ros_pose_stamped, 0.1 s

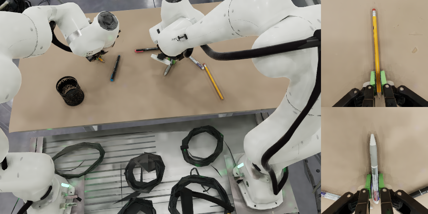R 477 -130 15, 0 0 -100, 51 86 0, 10. L 536 191 17, 31 29 -91, 68 -73 0, 6. Camera -238 -21 1001, 45 -3 -89, -11 -99 -2
right_pose: {position: {x: 0.4771, y: -0.1300, z: 0.0155}, orientation: {x: -0.266, y: -0.964, z: 0.000, w: 0.002}}
right_gripper: {position: 0.0098}
left_pose: {position: {x: 0.5361, y: 0.1907, z: 0.0173}, orientation: {x: -0.908, y: -0.357, z: -0.201, w: 0.082}}
left_gripper: {position: 0.0063}

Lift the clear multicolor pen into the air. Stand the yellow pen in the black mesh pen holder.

right_pose: {position: {x: 0.4762, y: -0.1310, z: 0.0331}, orientation: {x: -0.266, y: -0.964, z: 0.000, w: 0.002}}
right_gripper: {position: 0.0003}
left_pose: {position: {x: 0.5366, y: 0.1906, z: 0.0334}, orientation: {x: -0.909, y: -0.358, z: -0.200, w: 0.082}}
left_gripper: {position: 0.0000}
